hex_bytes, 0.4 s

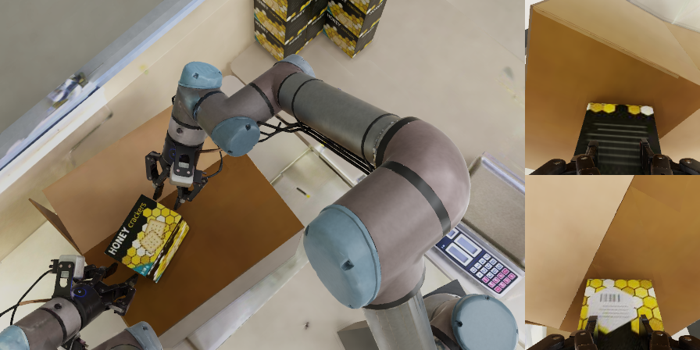R -205 1097 297, -31 77 -56, 88 1 -48, 45. L -291 1099 137, 36 77 52, -87 8 48, 46. Camera 1574, 0 95 31, 100 0 0

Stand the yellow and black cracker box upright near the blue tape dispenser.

7D88038288008008007B67D17FD81B8008008007B5
